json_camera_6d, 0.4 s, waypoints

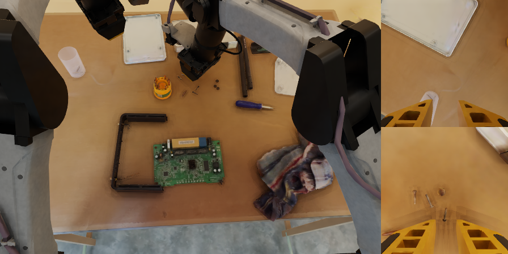R 12 -141 671, -18 31 93, 66 -66 35, 19. L -173 -213 573, -1 29 96, 56 80 -23, 22. Camera 562, 2 -44 -90
{"right": {"position": [0.012, -0.141, 0.671], "rotation": [-0.728, -0.680, 0.085, 0.662, -0.665, 0.347], "gripper": 0.019}, "left": {"position": [-0.173, -0.213, 0.573], "rotation": [0.829, -0.532, 0.170, 0.559, 0.797, -0.230], "gripper": 0.022}}

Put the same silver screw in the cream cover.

{"right": {"position": [0.012, -0.138, 0.672], "rotation": [-0.729, -0.679, 0.084, 0.662, -0.669, 0.337], "gripper": 0.019}, "left": {"position": [-0.172, -0.212, 0.573], "rotation": [0.827, -0.535, 0.174, 0.562, 0.795, -0.227], "gripper": 0.023}}
